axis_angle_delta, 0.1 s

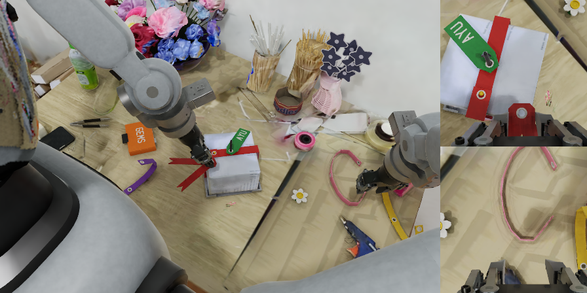R 500 -320 138, 22 9 -97, 54 -84 5, 43. L 366 37 161, 26 -20 -94, -60 -80 1, 29. Camera -14 -225 848, 50 31 -81, 52 -85 0

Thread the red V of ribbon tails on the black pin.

right position: 0.4 -1.2 -0.3; rotation: -0.18 -0.09 0.98 0.5
left position: 0.7 -0.2 0.3; rotation: -0.18 -0.27 0.95 2.2; gripper: 2.2
